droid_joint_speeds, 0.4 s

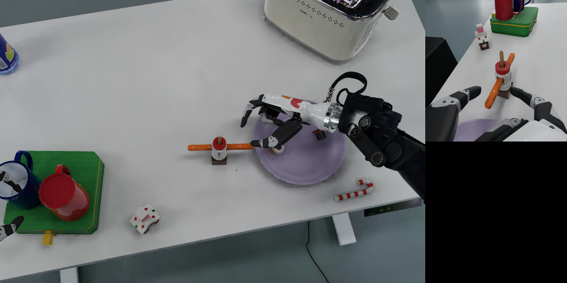R joints 64 -25 -7 39 -36 26 28, 486 -124 104, -27 87 -40, 96 25 -10, 38, tips -8 101 205, -9 163 210, -16 119 145, -37 124 145, -55 128 144. L joints -44 75 -19 -88 68 -2 -24, 393 308 184, -5 -62 -78, 98 -19 8, 44, tips -16 112 185, -12 183 187, 1 134 131, 21 141 129, 39 150 128. Camera 148 9 948, 37 -7 -93, -18 -98 0

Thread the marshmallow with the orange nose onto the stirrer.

[0.10, -0.26, 0.07, 0.38, -0.58, -0.25, -0.33, 0.57, 0.000, 0.000, 0.000, 0.000, 0.000, 0.000, 0.000, 0.000, 0.000, 0.000, 0.000, 0.000, 0.000, 0.000, 0.000, 0.00, 0.00, 0.00, 0.00, 0.00, 0.00, 0.00, 0.47, 0.000, 0.000, 0.000, 0.000, 0.000, 0.000, 0.000, 0.000, 0.000, 0.000, 0.000, 0.000, 0.000, 0.000, 0.000]
